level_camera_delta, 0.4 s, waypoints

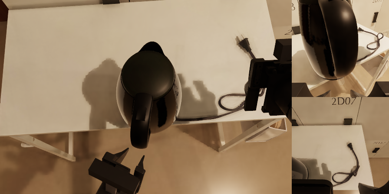R 232 562 197, -3 65 76, 100 0 5, 74. L -39 707 80, 40 33 85, 90 -1 -43, 38. Camera 785, -2 95 31, 100 2 0

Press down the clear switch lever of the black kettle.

R500500500 L501512507503500501462
